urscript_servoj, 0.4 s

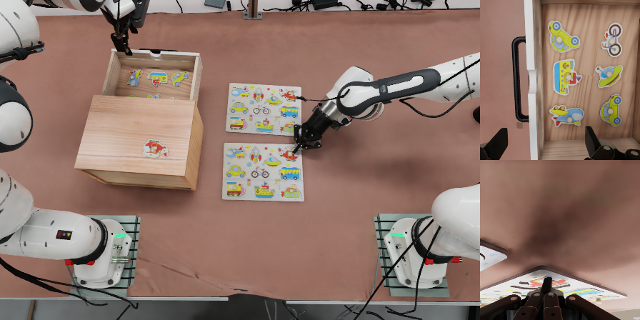R joints -33 60 57 -128 -6 142 69, 323 -153 17, -54 54 -64, -71 -70 1, 0. L joints -5 16 -6 -100 3 114 82, 615 410 263, -4 2 -100, -100 8 4, 89. Camera -52 39 1041, 31 2 -95, 0 -100 -2
servoj([-0.5737, 1.0444, 0.9985, -2.2384, -0.1093, 2.4811, 1.1994]) # right
rq_move(255) # right
servoj([-0.0864, 0.2794, -0.1065, -1.7428, 0.0447, 1.9893, 1.4350]) # left
rq_move(0) # left

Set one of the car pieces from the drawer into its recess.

servoj([-0.5292, 1.0900, 0.9608, -2.1950, -0.1200, 2.5009, 1.1887]) # right
servoj([-0.0751, 0.1155, -0.1078, -1.9325, 0.0163, 2.0355, 1.4484]) # left
rq_move(1) # left
